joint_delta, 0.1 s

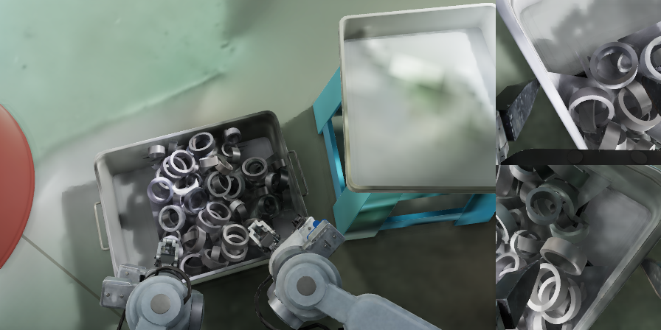R joints -62 71 -20 100 88 14 64, 356 -23 108, 45 8 -89, -67 -62 -40, 88. L joints 80 -70 -9 -108 -93 -14 -64, 332 184 108, 38 5 -92, 90 -26 36, 87. Camera 105 61 1195, 36 -5 -93, -15 -99 0

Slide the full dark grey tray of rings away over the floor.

R516500502500495498502498 L490498497498503495515499
